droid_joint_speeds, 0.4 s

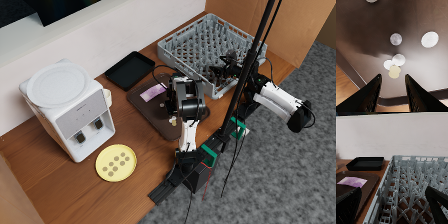R joints -1 1 1 -5 -8 1, 242 -233 188, 99 11 -8, 11 -99 -2, 93. L joints -39 96 55 -48 -5 -8, 230 89 51, 9 5 -99, -51 -86 -9, 35. Camera -302 672 1134, 42 -42 -80, -70 -71 1

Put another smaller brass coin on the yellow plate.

[0.00, 0.00, 0.00, 0.00, 0.00, 0.00, 0.00, 0.00, 0.03, -0.07, 0.10, 0.00, 0.00, 0.62]
